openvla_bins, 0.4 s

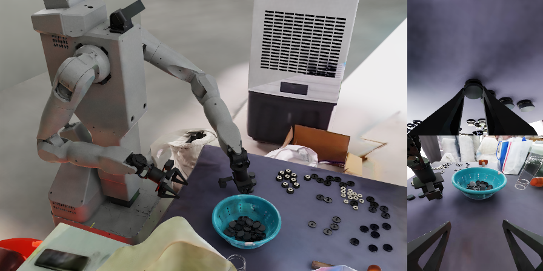R -92 223 1751, 87 49 -6, -35 52 -78, 89. L 183 254 1900, 18 80 58, -20 -54 81, 32. Camera 1304, 0 -83 -56

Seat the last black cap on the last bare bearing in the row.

128 128 128 128 128 128 252 131 130 130 123 114 148 73
